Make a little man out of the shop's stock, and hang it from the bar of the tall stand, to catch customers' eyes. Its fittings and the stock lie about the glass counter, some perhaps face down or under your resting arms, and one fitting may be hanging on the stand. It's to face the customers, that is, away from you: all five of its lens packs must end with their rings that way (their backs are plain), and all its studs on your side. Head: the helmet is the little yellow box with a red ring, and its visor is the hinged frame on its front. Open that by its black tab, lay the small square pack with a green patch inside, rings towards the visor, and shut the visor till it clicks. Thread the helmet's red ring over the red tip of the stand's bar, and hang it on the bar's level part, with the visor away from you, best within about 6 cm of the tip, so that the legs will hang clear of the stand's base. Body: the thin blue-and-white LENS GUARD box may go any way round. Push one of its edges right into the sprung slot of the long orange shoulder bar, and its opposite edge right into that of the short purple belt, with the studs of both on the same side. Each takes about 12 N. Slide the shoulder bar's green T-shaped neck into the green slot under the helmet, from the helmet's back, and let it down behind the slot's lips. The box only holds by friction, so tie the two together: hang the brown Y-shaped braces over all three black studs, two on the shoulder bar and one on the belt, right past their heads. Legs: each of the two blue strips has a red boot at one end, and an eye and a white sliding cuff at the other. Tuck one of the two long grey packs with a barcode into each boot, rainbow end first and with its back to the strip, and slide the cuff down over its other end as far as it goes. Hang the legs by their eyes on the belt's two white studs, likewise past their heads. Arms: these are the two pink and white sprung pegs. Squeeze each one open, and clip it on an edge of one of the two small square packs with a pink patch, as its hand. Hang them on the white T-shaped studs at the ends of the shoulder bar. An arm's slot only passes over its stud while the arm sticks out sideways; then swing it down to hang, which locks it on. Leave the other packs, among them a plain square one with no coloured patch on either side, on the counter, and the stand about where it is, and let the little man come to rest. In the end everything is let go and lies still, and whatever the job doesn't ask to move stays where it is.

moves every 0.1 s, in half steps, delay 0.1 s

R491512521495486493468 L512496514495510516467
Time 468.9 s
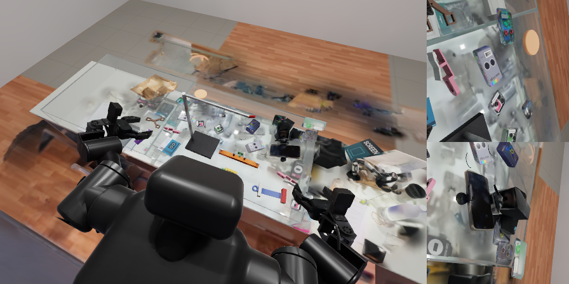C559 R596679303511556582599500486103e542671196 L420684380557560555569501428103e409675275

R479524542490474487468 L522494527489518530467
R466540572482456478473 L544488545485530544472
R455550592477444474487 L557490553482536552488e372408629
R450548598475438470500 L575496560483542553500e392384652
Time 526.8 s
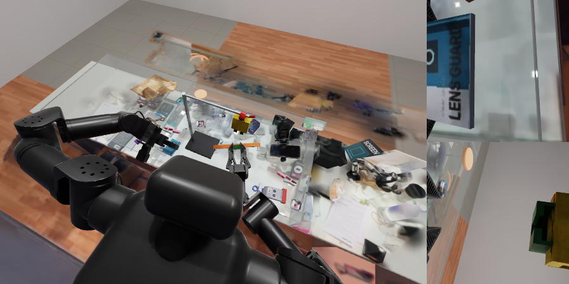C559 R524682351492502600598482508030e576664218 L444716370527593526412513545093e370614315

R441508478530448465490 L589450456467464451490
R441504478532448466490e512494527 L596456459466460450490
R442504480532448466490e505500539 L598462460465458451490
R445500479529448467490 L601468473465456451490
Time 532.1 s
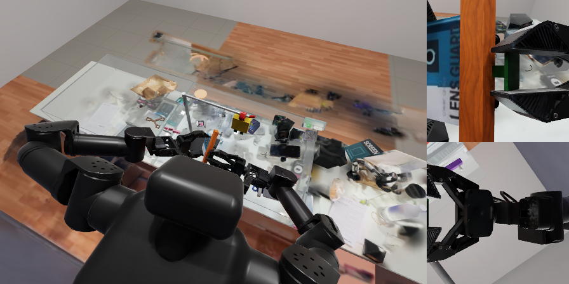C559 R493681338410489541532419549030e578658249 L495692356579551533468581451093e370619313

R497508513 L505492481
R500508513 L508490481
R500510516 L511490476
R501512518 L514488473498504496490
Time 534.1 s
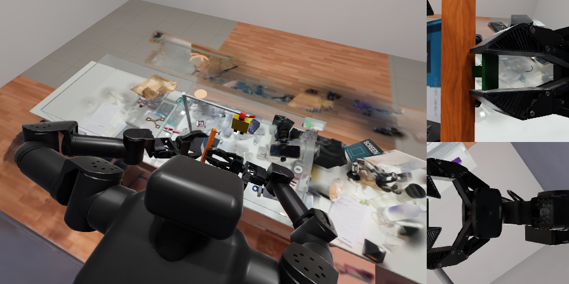C559 R492681340409488540532419549030e575659253 L493691356578552536468582452103e369618312

L494502508
L494502508
L494502508
L494502508
L494502508
L494502508
L495502506
L495502506
L496502505
L498500503
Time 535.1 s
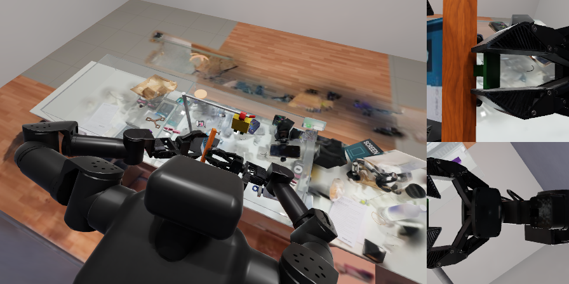C559 R492681340409488540532419549030e575659253 L493692356577552536468582452103e369618312

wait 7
L492496497
L485490493
L468480485
L456472478
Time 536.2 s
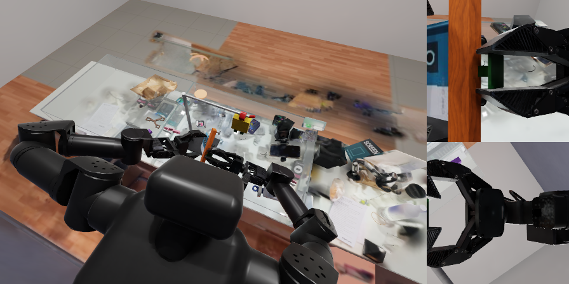C559 R492681340409488540532419549030e575659253 L490689355577552537468582452103e367614310

L436486497492482494500
L422502515486462486500
R504498495523498477490 L412522527479448481500
R506496492543494455490 L410530533476440476500
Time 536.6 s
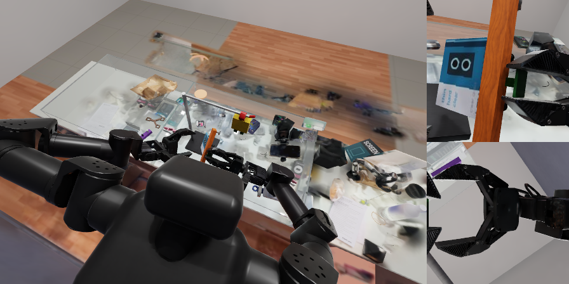C559 R491683338408493538525414545030e577657253 L476687358572547551490579440103e363605305

R517484498551490451490 L410534536476438476500
R517488495551484449490 L414534534476438479500
R511490499528490471490 L420528531477438477500
R503486505509498495490 L426524528479438475500
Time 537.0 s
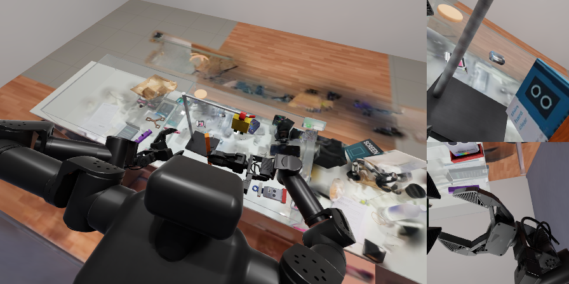C559 R494682337405512530493402517030e583653252 L457692366551546573535566434103e363605304

R499498502 L433524526477436474500
L437522524479436475500
L441520520479438475500
L444518519480438474500
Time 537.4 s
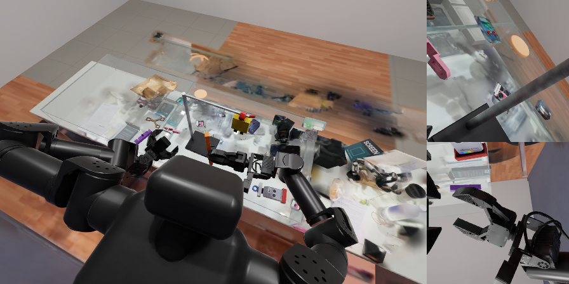C559 R494682337405511530493402516030e584652252 L442697371522553582574546451103e363608305

L444516519481438475500
L445518518480438477500
L444516519481436475500
L445514521483436474500
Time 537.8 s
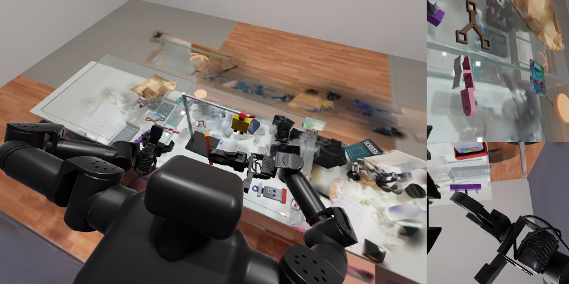C559 R494681337405511530494402516030e584652252 L429701375493563577596525488103e365611307

L443516521481436475500
L441514522481436475500
L439514526484436475500
L438514527484436475500
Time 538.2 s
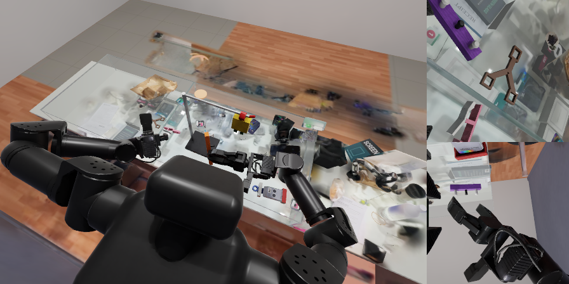C559 R494681337405511530494402516030e584652252 L416705378473577558594508533103e366613309

L436516526483436476500
L438512530486436476500
L454508525491452483500
L468504521494470488500
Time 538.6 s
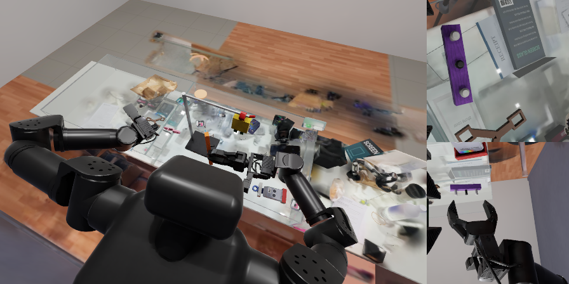C559 R494681337405511530494402516030e584652252 L403708382466587535573501569103e367613311

L487504510496486492500
L495498506
hold
hold
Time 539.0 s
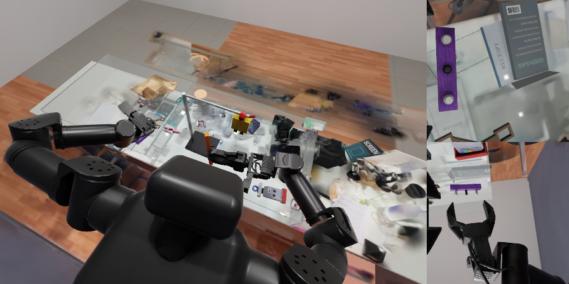C559 R494681337405511530494402516030e584652252 L401709383467589531568499573103e368614312

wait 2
L495514503499496502500
L489528507499492502500
L490540510500494500500
L488546508500496500500
L489540504
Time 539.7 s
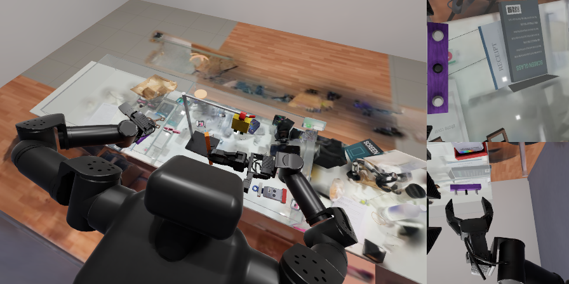C559 R494681337405511530494402516030e584652252 L398715386466589531565499576103e369616313

L493532502
L496520499
L498512496
L501508496497500500460
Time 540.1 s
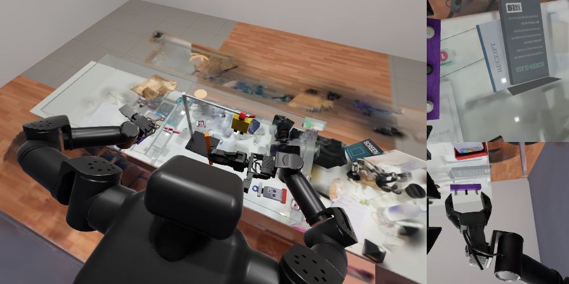C559 R494681337405511530494402516030e584652252 L397718387465589530565499576103e370618314

L504508495497500500460
L502506497500500500460
L502506497500500500460
L501504496499500502460
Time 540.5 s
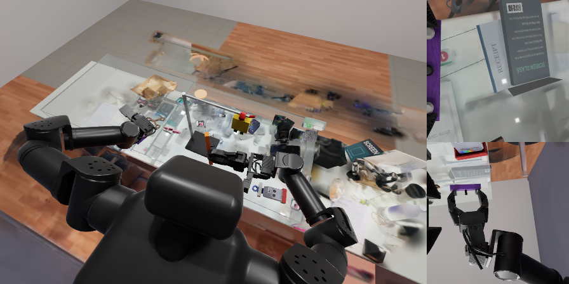C559 R494681337405511530494402516030e584652252 L397719387465589530564499577085e370619314

L502504494497502500460
L502504497
L502504497
L501504496
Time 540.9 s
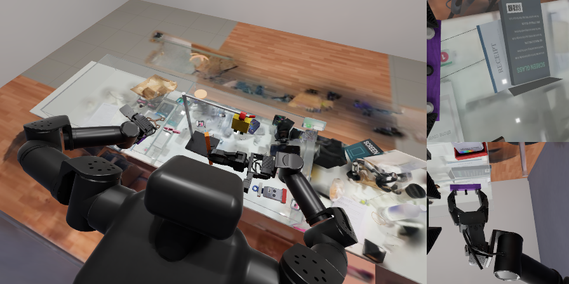C559 R494681337405511530494402516030e584651253 L397719387465589530565500576085e370618314

L501504496
L501504496
L501504496
L501504496
R500504500512494489490 L501486496
R503508500526488477490 L501468496
R505504504540482468490 L516452500500516503490
R503510505548476459490 L531446499499532504490
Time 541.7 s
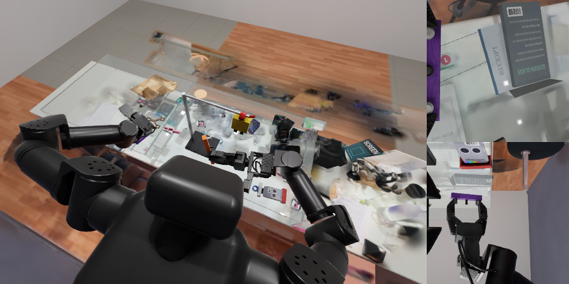C559 R494685337406521526477403499030e585649255 L398714385466589530569502573085e369616313

R505514504550476456490 L550460491497552508490
R503518502551474459490 L561472487497566510490
R505534497549474457490 L566482481494572511490
R505540497549474457490 L565482483494572511490
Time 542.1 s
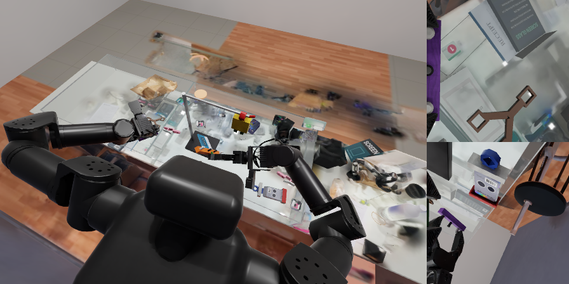C559 R496691338412543521452423458030e587645257 L411709381476589539593510534085e366611310

R506546492548474456490 L562480486495570509490
R506548492548474456490 L564480484494570508490
R506546492548474456490 L564480484495570509490
R507544491548472456490 L565478485497572508490
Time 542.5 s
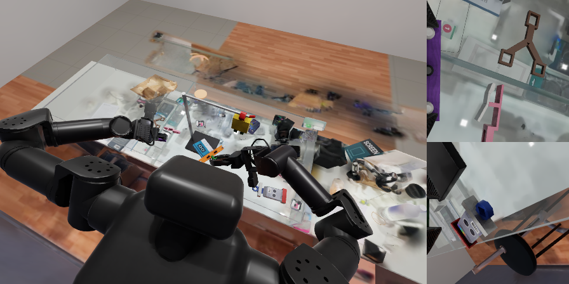C559 R498702338426562526443462427030e590642257 L424706376492590542597517481085e366608310

R508540493548472456490 L568480482495572506490
R509536495548474456490 L568478482496572505490
R507526495539478464490 L569480481498572503490
R505518494531480471490 L566480478498572506490
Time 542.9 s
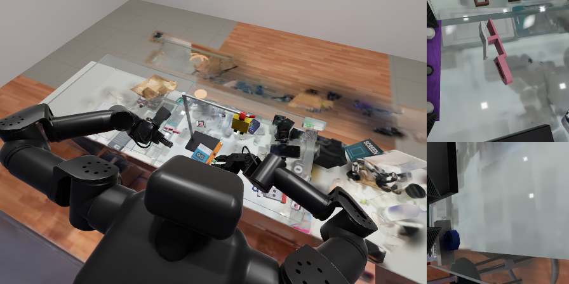C559 R500709338441572537453506412030e591640257 L437704371510592537572519433085e367609312

R504508498518490484490 L568482472498572506490
R500504497 L572480473498574503490
L570482469498574503490
L569482465499572504490
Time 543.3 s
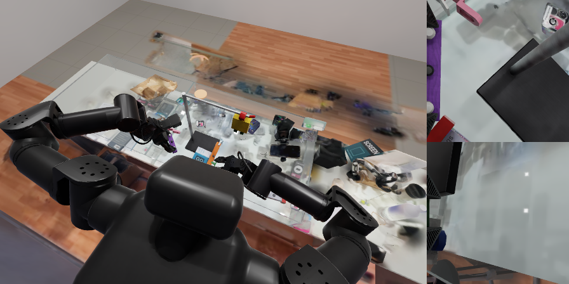C559 R501710338445573539458516411030e592639257 L449701364523594524525518405085e370611316

L568488457499574504490
L567490454499574504490e513528510
L566494453498568506490e519536515
L566504445495564506490
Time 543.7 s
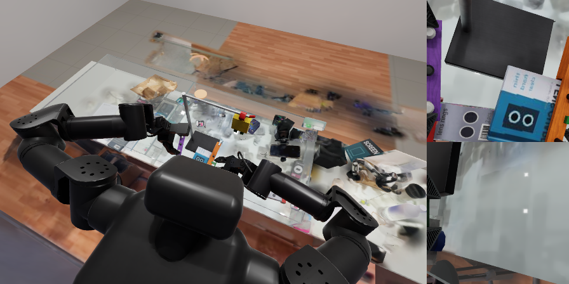C559 R501710338445573540458516411030e592639257 L462698357527596510473517405085e373615318

L562508457498538503490
L556510478500510500490
L538504487
L519498492
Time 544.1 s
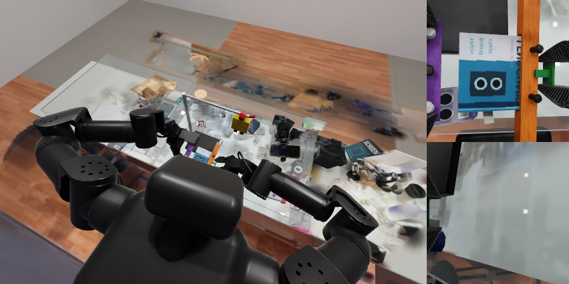C559 R501710338445573540458517411030e592639257 L471700350527596503458515411085e378621322

L504498501
L504498501
L503498502
L503498502
L503498502
L503498502
L503498502
L503498502
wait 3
R497500500497500500490
R493500502
R490500503496502502490
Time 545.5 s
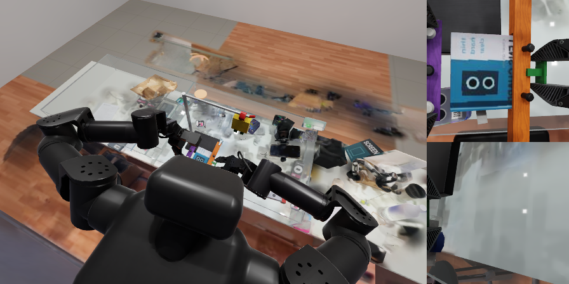C559 R500710338445574539458516411030e592639258 L472700350527596504458516411085e379622323

R490500503
R489498504
R489498501
R489496501
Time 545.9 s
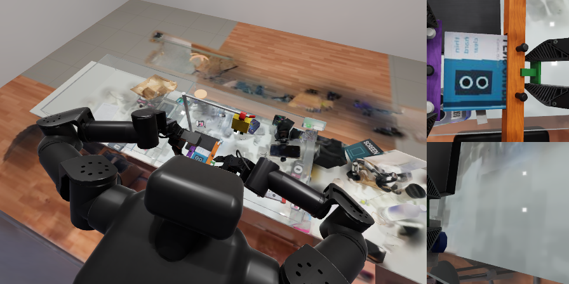C559 R499710339445574539457515411030e590639259 L472700350527596504458516411085e379622323

R490496503
R489496504
R489496504
R493496502
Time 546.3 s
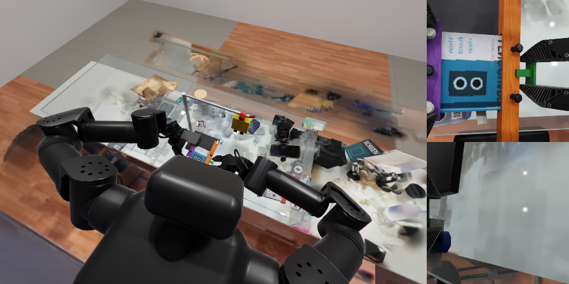C559 R497710339445574539457515411030e589640260 L472700350527596504458516411085e379622323

R496498502
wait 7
R494496501 L505502497498502496490
R490496503 L509502495496502492490
R483494505 L512502492495502491490
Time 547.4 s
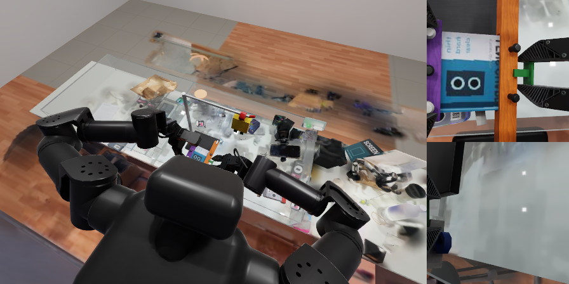C559 R497710340446575539456514411030e589640261 L473700350530595503458516411085e378621322

R479492507 L513504490496502489490
R479492507 L516504490496502489490
R481492505 L513504490493502489490
R479488504 L513500490495502493490
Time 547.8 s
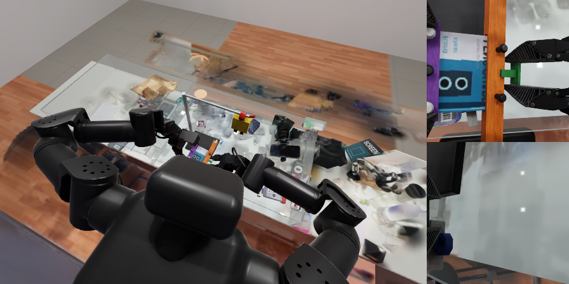C559 R496711341447575538456514411030e587640263 L475701350536593500458516410085e376621321

R476486504 L512500489497502495490
R475484506 L516502487498504493490
R473484504502498504490 L516500487497504495490
R471482505502496507490 L516500482497504498490
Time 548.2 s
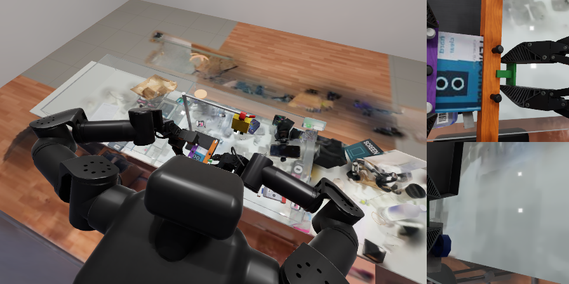C559 R496711341448576538455514412030e587640264 L475701350538593500459516410085e376621320

R469480506503496505490 L521500483
R471480505503496505490 L522498482498504496490
R466478504505496507490 L522498479497504495490
R462476506505496507490 L526498477497506495490
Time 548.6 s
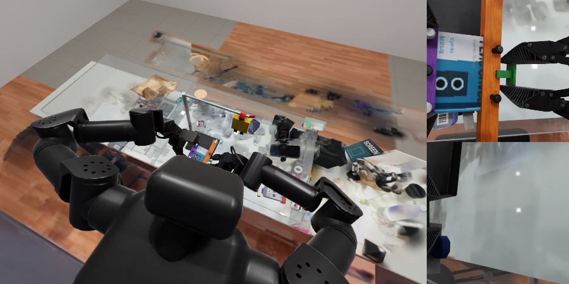C559 R496711342448577538455514412030e586640264 L475702351537593500460516410085e376621321

R462476503504496508490 L524498476497506495490
R500500500500500500490 L500500500500500500490
hold
R497498500
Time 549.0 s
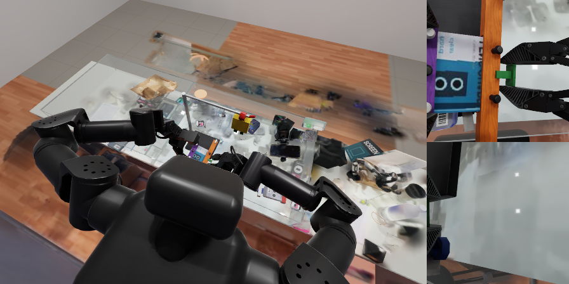C559 R496711342449577538455514412030e586640265 L475702351537593501460517410085e376621321

R496498499
R496498499
R496498499 L502500497500500500514
R496498499 L502500497500500500513
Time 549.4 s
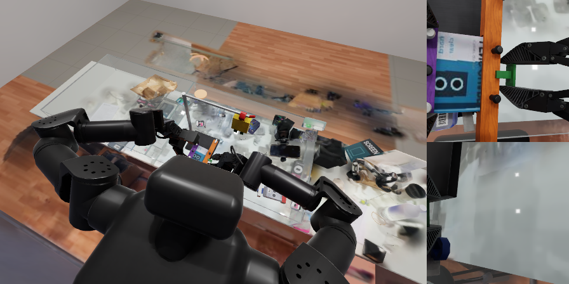C559 R496711342449577538455514412030e586640265 L475702351537593501460517410086e376621321

L502500497500500500511
R503504500 L498500499500500500505
R504504501
R503502500
